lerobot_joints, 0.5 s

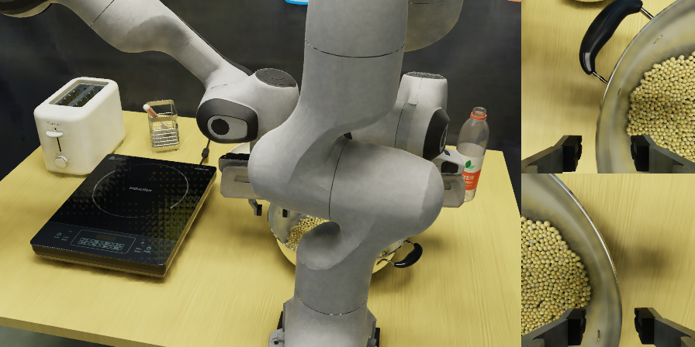R joints -10 -2 -13 -169 -12 160 26, 281 -490 85, -13 -2 -99, 14 -99 0, 41. L joints -43 43 -27 -101 27 136 -47, 246 -234 86, 0 1 -100, 13 -99 -1, 42. Camera -612 -403 745, 82 18 -55, 22 -98 0
{"right_j1.pos": -9.9, "right_j2.pos": -1.7, "right_j3.pos": -12.8, "right_j4.pos": -168.6, "right_j5.pos": -12.4, "right_j6.pos": 160.4, "right_j7.pos": 26.0, "right_grip.pos": 53, "left_j1.pos": -43.1, "left_j2.pos": 42.7, "left_j3.pos": -27.4, "left_j4.pos": -100.8, "left_j5.pos": 26.9, "left_j6.pos": 136.3, "left_j7.pos": -46.9, "left_grip.pos": 54}

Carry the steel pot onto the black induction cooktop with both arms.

{"right_j1.pos": -9.7, "right_j2.pos": 2.7, "right_j3.pos": -12.6, "right_j4.pos": -168.1, "right_j5.pos": -11.5, "right_j6.pos": 164.3, "right_j7.pos": 25.7, "right_grip.pos": 39, "left_j1.pos": -43.8, "left_j2.pos": 44.2, "left_j3.pos": -26.3, "left_j4.pos": -100.7, "left_j5.pos": 27.6, "left_j6.pos": 138.3, "left_j7.pos": -47.8, "left_grip.pos": 38}
